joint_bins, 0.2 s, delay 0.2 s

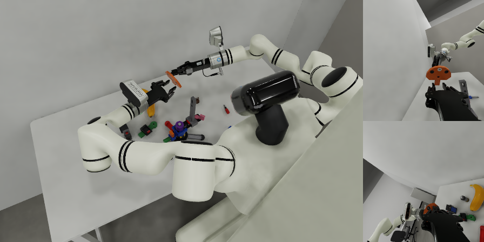R joints 42 93 -110 -67 -50 -50 -198, 444 29 321, 29 94 -18, 32 -27 -91, 6. L joints -44 -78 159 50 159 -63 146, 427 62 279, 30 -94 -17, -94 -26 -24, 30. Camera -176 348 1035, 48 -27 -83, -49 -87 0

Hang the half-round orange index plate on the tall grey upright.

128 128 128 128 128 128 128 0 127 127 128 129 128 130 128 119
